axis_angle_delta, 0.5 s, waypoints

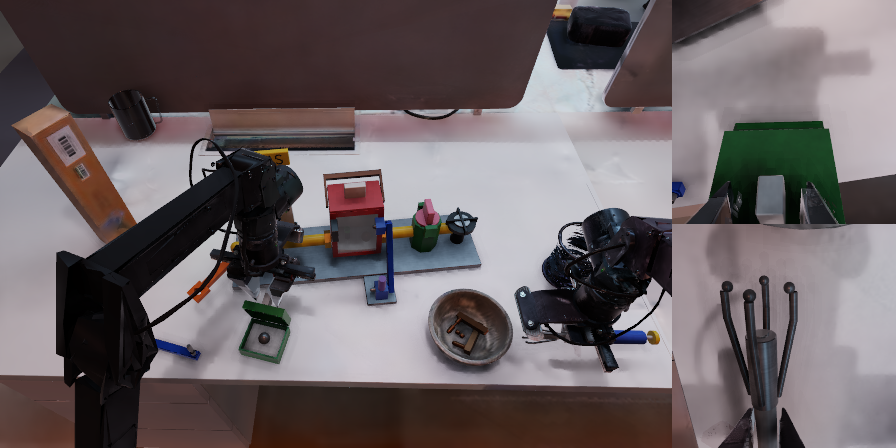R 316 -326 53, 1 2 -100, 100 3 1, 10. L 350 159 82, -18 4 -98, -20 -98 0, 27. Camera 0 1 707, 63 7 -77, 6 -100 -4

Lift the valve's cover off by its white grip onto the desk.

right position: -1.5 0.2 -1.6; rotation: -0.98 -0.14 0.14 0.5; gripper: 0.0
left position: 5.3 -5.3 8.8; rotation: -0.05 -0.96 0.29 29.7; gripper: 5.5
